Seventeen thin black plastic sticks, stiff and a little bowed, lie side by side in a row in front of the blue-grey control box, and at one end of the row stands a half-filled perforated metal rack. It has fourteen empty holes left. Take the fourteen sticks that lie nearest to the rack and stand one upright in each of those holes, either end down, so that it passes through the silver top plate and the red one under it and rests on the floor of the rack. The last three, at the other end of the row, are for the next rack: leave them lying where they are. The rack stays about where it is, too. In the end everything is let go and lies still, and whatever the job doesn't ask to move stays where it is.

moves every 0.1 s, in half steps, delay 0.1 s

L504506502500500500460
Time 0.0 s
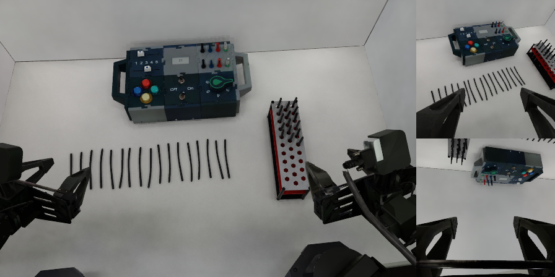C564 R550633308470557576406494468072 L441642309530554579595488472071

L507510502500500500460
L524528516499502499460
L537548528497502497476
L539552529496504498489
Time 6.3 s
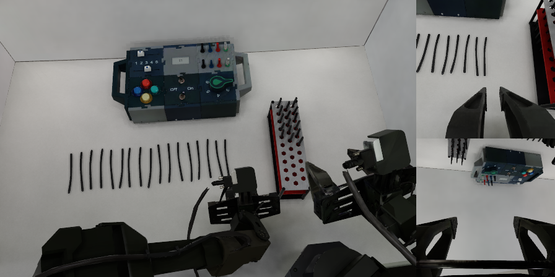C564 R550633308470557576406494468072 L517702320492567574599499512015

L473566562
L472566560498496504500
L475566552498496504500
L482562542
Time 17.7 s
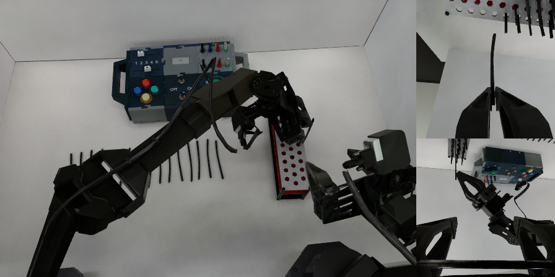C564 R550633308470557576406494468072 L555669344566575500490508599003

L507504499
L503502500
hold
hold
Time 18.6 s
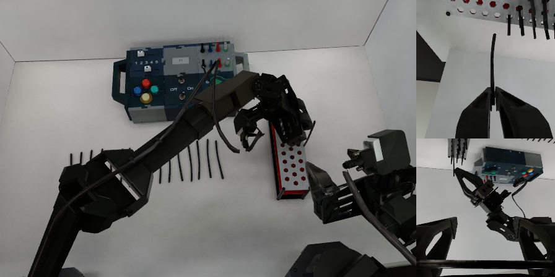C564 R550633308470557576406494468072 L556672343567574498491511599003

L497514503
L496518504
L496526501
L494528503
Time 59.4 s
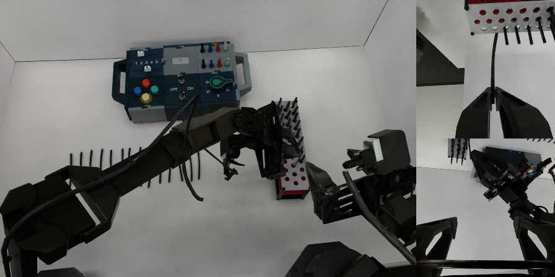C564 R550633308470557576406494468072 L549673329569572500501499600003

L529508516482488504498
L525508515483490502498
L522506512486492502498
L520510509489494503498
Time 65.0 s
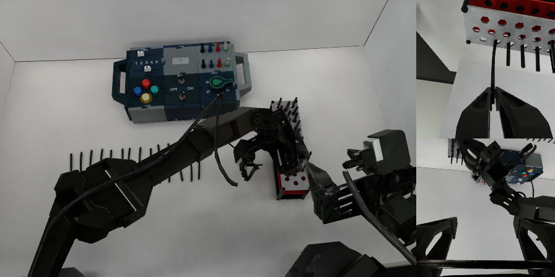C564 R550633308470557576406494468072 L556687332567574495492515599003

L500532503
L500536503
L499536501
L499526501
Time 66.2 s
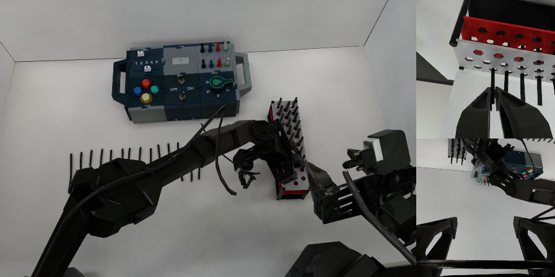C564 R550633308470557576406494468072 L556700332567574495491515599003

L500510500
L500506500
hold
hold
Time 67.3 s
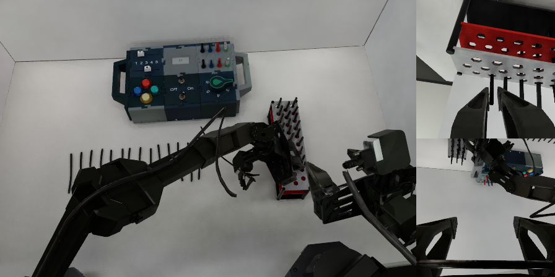C564 R550633308470557576406494468072 L556701332567574495491515598009

L483484497503502500505
L466476499513506499500
L456464503526510498500
L449474502534514498500
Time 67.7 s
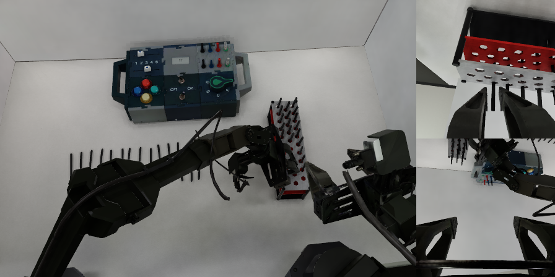C564 R550633308470557576406494468072 L551702331566575496496509599013

L448488500540516501500
L444502496540516504500
L444506493539516507500
L441508493538516508500
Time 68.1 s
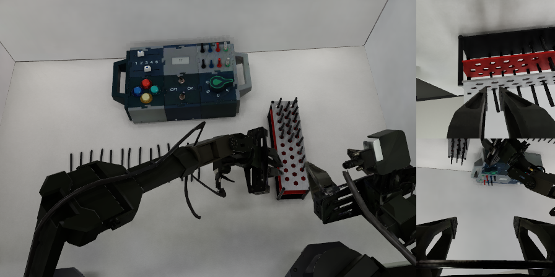C564 R550633308470557576406494468072 L542704329564577506508486599013

L439512489538518511500
L441512490539518512500
L442514489538518514500
L445514492538518517500
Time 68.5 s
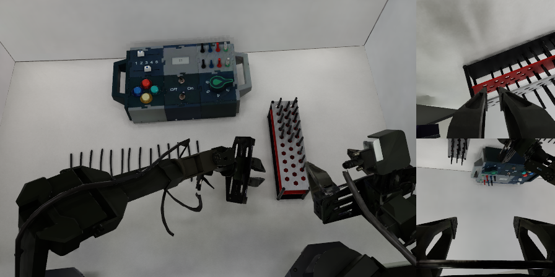C564 R550633308470557576406494468072 L531708328559579517521465591013

L446514490536518518500
L451512489535520519500
L452510490535520519500
L453510495535518522500
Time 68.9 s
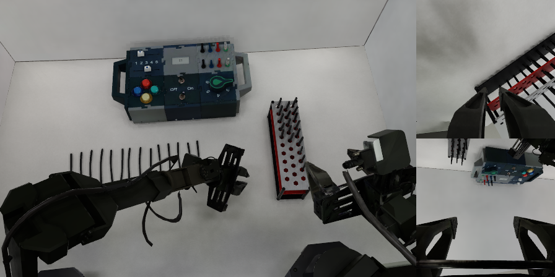C564 R550633308470557576406494468072 L521712326552581527537450579013

L455510496535518522500
L456508497533520523500
L458508499533522526500
L459504503533522526500
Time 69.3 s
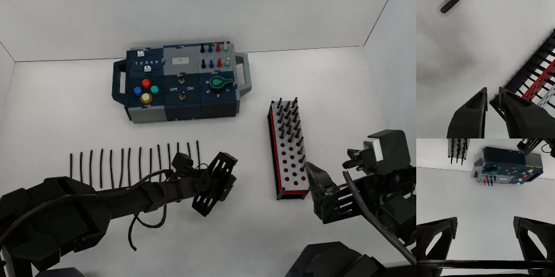C564 R550633308470557576406494468072 L513715326544582537552443564013

L462504503533520529500
L463502505530520529500
L464504506528516529500
L466502508526518530500
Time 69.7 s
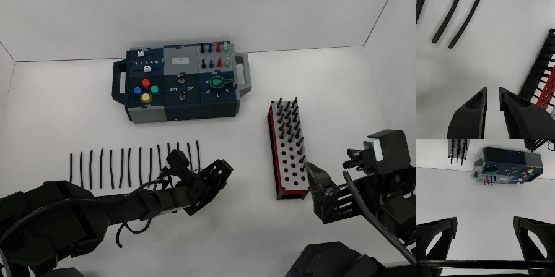C564 R550633308470557576406494468072 L506716328535581547569444546013

L466500510527518532500
L469498513527518532500
L471498513527516535500
L474502513526516536500
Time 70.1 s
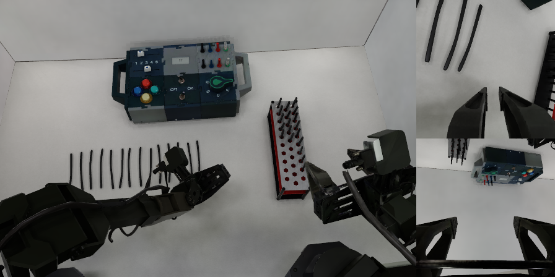C564 R550633308470557576406494468072 L501716331525578558583452529013

L476504512525516537500
L473512512520516539500
L474514511519516540500
L477516511517514541500
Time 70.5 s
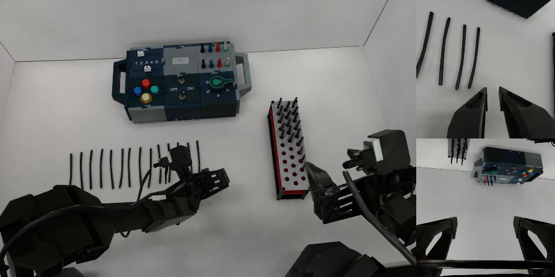C564 R550633308470557576406494468072 L496716333514574566594469515013

L483514511517514541500
L486518511516514537500
L490520510513512531500
L494520508511510526500
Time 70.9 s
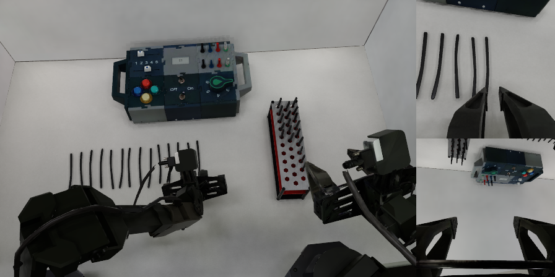C564 R550633308470557576406494468072 L492719334503570571599490506013

L500514506507508519500
L503514506504506513500
L504516507504504507500
L507518507503504506500
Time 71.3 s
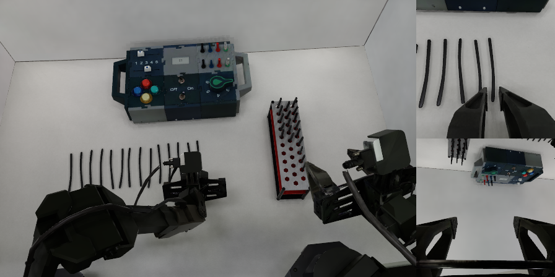C564 R550633308470557576406494468072 L491722335499569573600498503013

L507518507503504506500
L507512504503502506500
L504506504
L506502503
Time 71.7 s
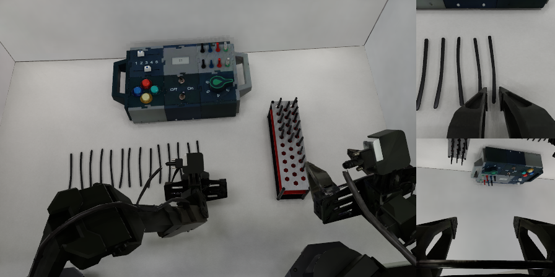C564 R550633308470557576406494468072 L492724336498568573600500503013

L506502500
L506502500
L506502500
L506502500
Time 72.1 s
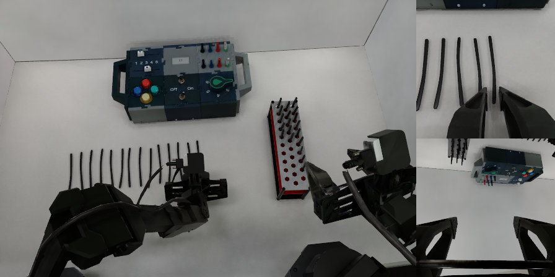C564 R550633308470557576406494468072 L492724336498568573600500503013

L504500502
hold
hold
hold
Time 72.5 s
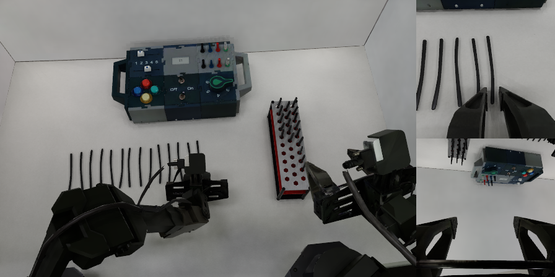C564 R550633308470557576406494468072 L492724336498568574600501502013

hold
L500504500
L500512500
L501514499
L500514500
L501516499
L503510500
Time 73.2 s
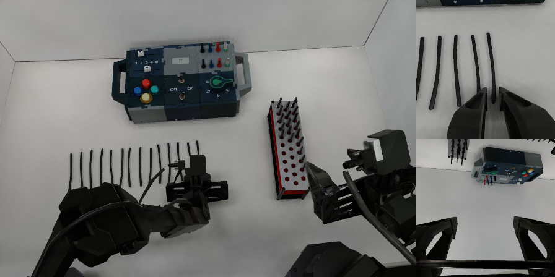C564 R550633308470557576406494468072 L492727336498568574600502501013

L501506499
L499504499
L497504497
L499504499
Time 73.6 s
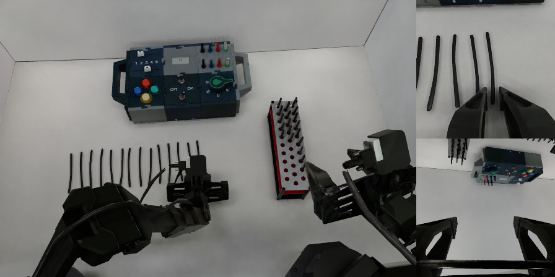C564 R550633308470557576406494468072 L492727336498567574600501501014

L500504497
L499504499
L499504499
hold
L499504499
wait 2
L499504499
hold
L499504499
L499504499499500499486
L499504499499500499486
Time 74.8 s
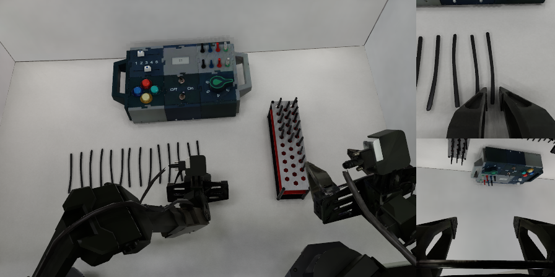C564 R550633308470557576406494468072 L492727336498567574600501502004

L500504497
L497504497
L499504496
L497504497
L497498497
L497490497
L497482497
L499470499
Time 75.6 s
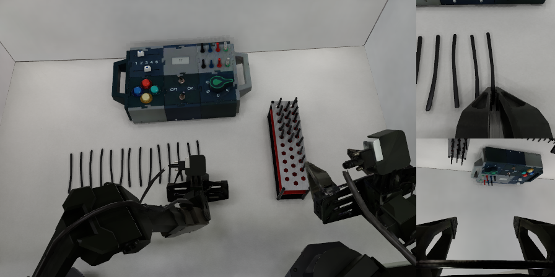C564 R550633308470557576406494468072 L493727336498567574600500502003

L496472498
L499476501
L500480503
L503480503
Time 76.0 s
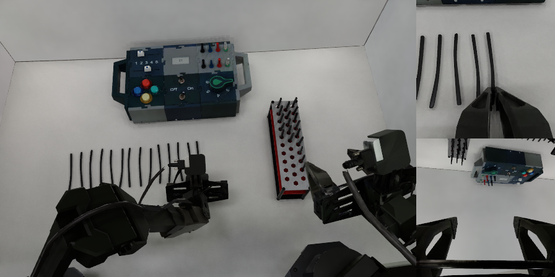C564 R550633308470557576406494468072 L492726336498569573600501502003

L501480504
L500480503
L500484503
L499492501
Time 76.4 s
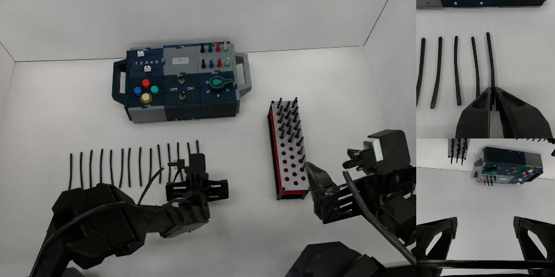C564 R550633308470557576406494468072 L492724336498568573600500502003

hold
hold
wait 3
L501486499500500497498
L504474499499500493498
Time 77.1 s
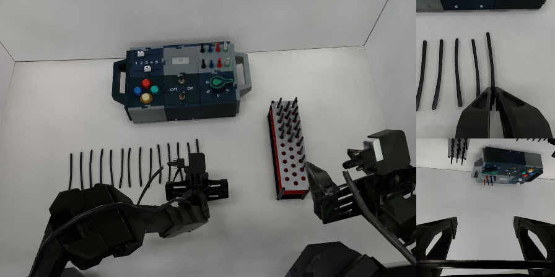C564 R550633308470557576406494468072 L492723336499567574600500502003

L514462495496496479498
L519456491492492466498
L523460489488490459498
L522468488487490457498
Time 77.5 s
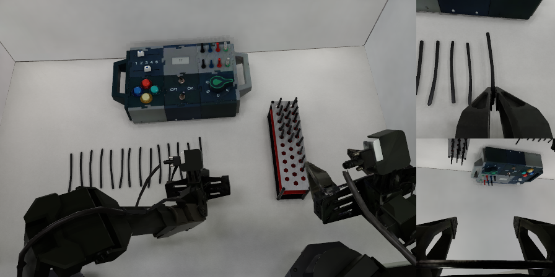C564 R550633308470557576406494468072 L496715334508569572598483505003

L520476486485490459498
L520480484484492460498
L523484484481492463498
L523488481478490463498
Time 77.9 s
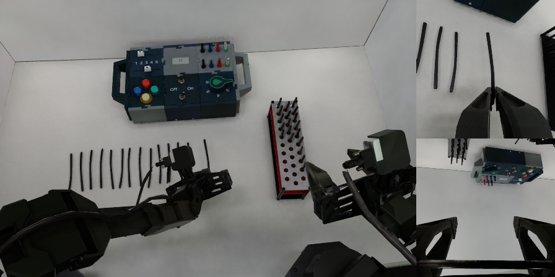C564 R550633308470557576406494468072 L500711331522572566590459514003

L526488481477490464498
L529488481477490464498
L532484484475490465498
L536480485475490465498
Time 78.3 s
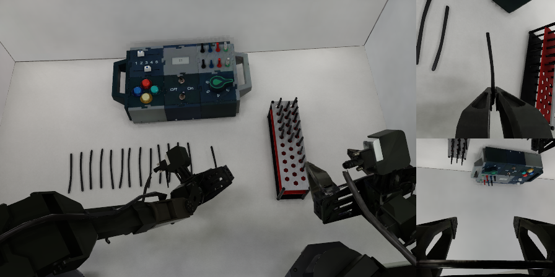C564 R550633308470557576406494468072 L505708328535574558577442528003

L540474490475490465498
L543468493475490465498
L550462497474490467498
L551458498474490467498
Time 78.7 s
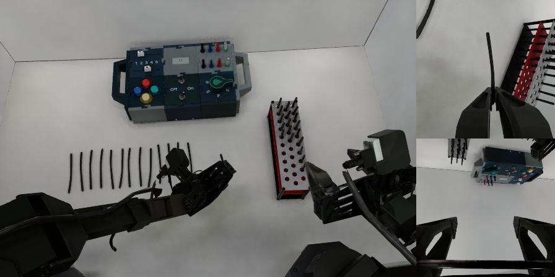C564 R550633308470557576406494468072 L512703324546574549561434543003

L554454499471488467498
L555450500470488468498
L558446503471488470498
L561440506470486468498
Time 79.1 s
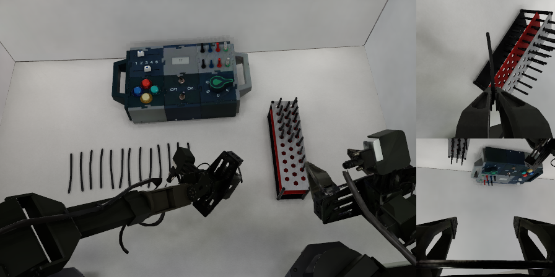C564 R550633308470557576406494468072 L520696323556573539545434560003

L565430507468486469498
L569422509468486469498
L568420510470488474498
L569420509470488474498
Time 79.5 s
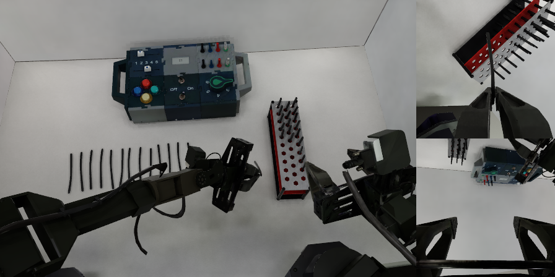C564 R550633308470557576406494468072 L531685323565570530526442577003

L564434506467488479498
L561450503464488485498
L554478501459488492498
L550494500459488495498
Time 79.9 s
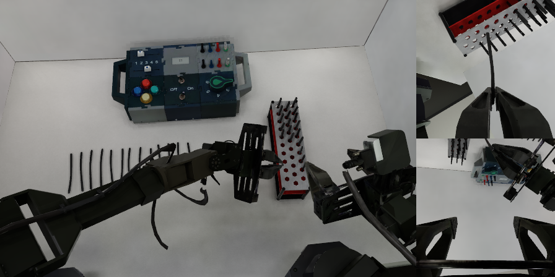C564 R550633308470557576406494468072 L540675323570568521513459590003

L551504501459484500498
L554506504460482502498
L551504507469482502498
L547504505477486502498
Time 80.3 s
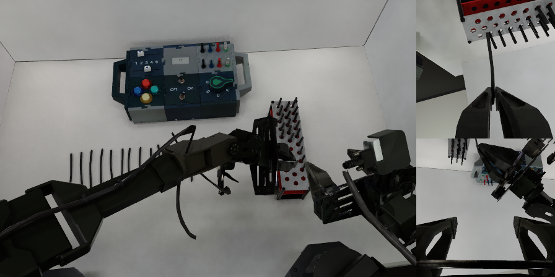C564 R550633308470557576406494468072 L547675324568572513501481598003

L542500504484488501498
L535500505489490500498
L531502504492492500498
L528504504494494500498
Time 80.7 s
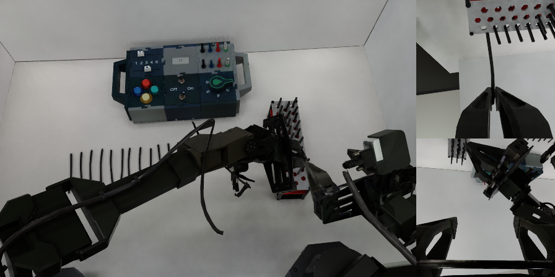C564 R550633308470557576406494468072 L553675325567573513494488599003

L525510503494494500498
L524512502494496500498
L524512502494496500498
L518506502
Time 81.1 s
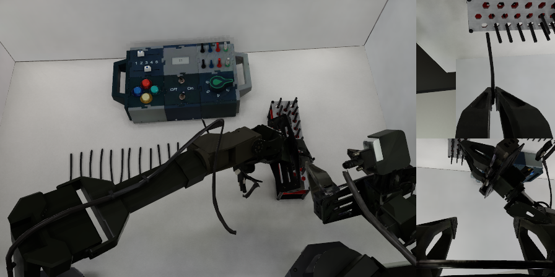C564 R550633308470557576406494468072 L555676325566574514491490599003

L514502500
L511502500
L510504499
L510504499
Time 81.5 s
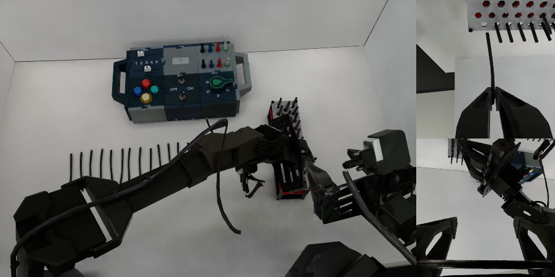C564 R550633308470557576406494468072 L556676325566574513491490599003

L506502500
L504500499
hold
hold
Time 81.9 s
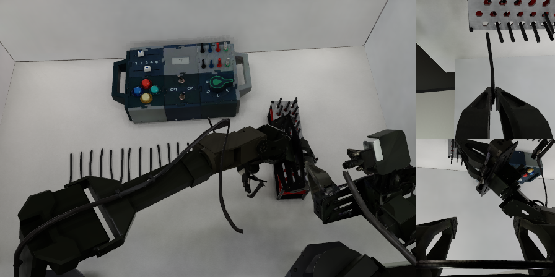C564 R550633308470557576406494468072 L557677325566574513491491599003

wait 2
L500508497
L500512497
L499516499
L497522500
L494526497
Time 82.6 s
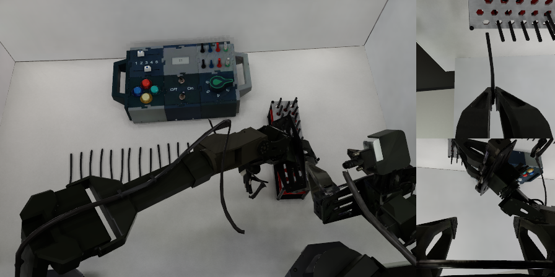C564 R550633308470557576406494468072 L558677325567573513490491599003

L494528497
L494520497
L493516498
L494512497
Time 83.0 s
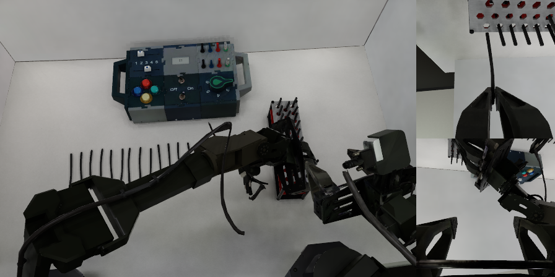C564 R550633308470557576406494468072 L558679325567573513490491599003

L494512497
L494510497
L494510500
L496506498
